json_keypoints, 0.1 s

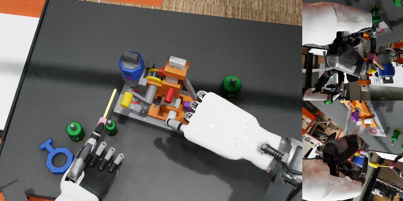R 313 -47 162, 31 56 -77, 11 78 61, 27, tips 10 84 183, 0 125 182, -11 82 116, -28 85 117, -46 87 119. L 311 86 138, 87 -25 42, -45 -6 89, 13, tips 6 -87 182, -4 -118 178, -16 -84 118, -33 -83 117, -51 -87 118. Camera 93 -33 765, 40 6 -91, 14 -99 0
{"right": {"points": [276.5, -114.1, 255.0, 310.8, -65.5, 148.2, 315.9, -28.9, 176.6], "thumb": [10.5, 83.8, 182.6], "index": [-0.3, 125.3, 182.3], "middle": [-10.7, 82.2, 116.2], "ring": [-28.1, 84.6, 116.9], "little": [-46.0, 86.9, 118.8]}, "left": {"points": [206.2, 116.8, 87.7, 303.7, 85.4, 152.4, 318.2, 87.3, 123.3], "thumb": [5.8, -86.8, 181.7], "index": [-4.1, -118.3, 177.6], "middle": [-15.7, -83.5, 118.1], "ring": [-33.0, -83.1, 116.6], "little": [-50.8, -86.7, 117.7]}}

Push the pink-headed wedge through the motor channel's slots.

{"right": {"points": [275.1, -154.2, 227.9, 309.1, -108.7, 118.7, 316.4, -66.2, 152.4], "thumb": [10.5, 84.4, 182.4], "index": [-0.3, 124.6, 182.1]}, "left": {"points": [202.3, 104.8, 91.6, 308.2, 76.3, 141.3, 315.2, 76.6, 122.5], "thumb": [5.8, -86.6, 181.7], "middle": [-15.6, -83.6, 117.9]}}
